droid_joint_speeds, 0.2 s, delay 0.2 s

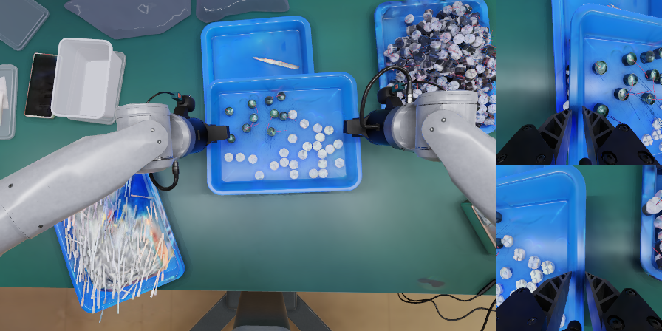R joints -29 -33 10 -92 132 48 -41, 447 -201 91, 16 26 -95, 4 -97 -26, 15. L joints 6 -43 20 -97 -149 25 43, 429 107 90, 17 -25 -95, 4 -96 26, 11. Camera 301 0 851, 9 4 -100, 0 -100 -4

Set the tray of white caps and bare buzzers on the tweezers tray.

[0.05, -0.18, 0.00, 0.24, -0.03, 0.07, 0.03, 1.00, 0.00, -0.07, -0.01, 0.22, 0.01, 0.13, -0.07, 1.00]
